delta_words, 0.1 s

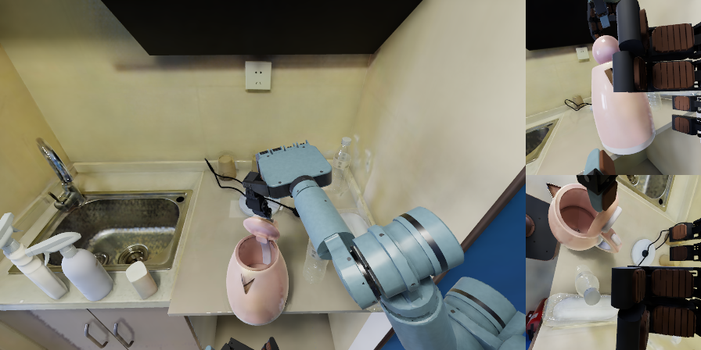R 18 365 378, 0 100 1, -21 1 -98, 87, tips -76 -61 117, -99 -160 117, -75 -173 114, -14 -81 61, 6 -92 53. L -59 574 167, -16 17 97, 98 -8 17, 94, tips -76 62 115, -96 168 113, -72 181 110, -12 82 60, 8 92 53. Base. Camera 686, 0 63 78, 100 0 0

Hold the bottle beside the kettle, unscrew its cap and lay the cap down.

R right 0 tipaway 0 open 2t500500500i500500500m500501500r500500500l500500500 L right 0 tipaway 0 open 3t501501500i500499500m500499500r500500500l500500500 B501495489
